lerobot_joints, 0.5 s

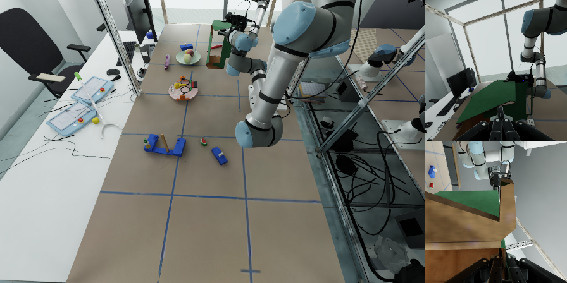R joints 18 -98 106 50 65 -83, 347 -311 400, 54 77 33, -13 -30 94, 4. L joints -27 -120 -121 -150 -99 -4, 333 -35 470, 23 -95 -24, -96 -18 -21, 0. Camera 388 1115 996, 1 -56 -83, -100 -3 1
{"right_j1.pos": 17.7, "right_j2.pos": -97.5, "right_j3.pos": 106.0, "right_j4.pos": 50.0, "right_j5.pos": 64.6, "right_j6.pos": -82.9, "right_grip.pos": 5, "left_j1.pos": -26.6, "left_j2.pos": -120.2, "left_j3.pos": -120.8, "left_j4.pos": -149.6, "left_j5.pos": -98.6, "left_j6.pos": -3.8, "left_grip.pos": 0}

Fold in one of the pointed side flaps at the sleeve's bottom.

{"right_j1.pos": 17.7, "right_j2.pos": -97.5, "right_j3.pos": 106.0, "right_j4.pos": 50.0, "right_j5.pos": 64.6, "right_j6.pos": -82.9, "right_grip.pos": 0, "left_j1.pos": -26.0, "left_j2.pos": -122.6, "left_j3.pos": -124.5, "left_j4.pos": -143.2, "left_j5.pos": -95.1, "left_j6.pos": -3.5, "left_grip.pos": 0}
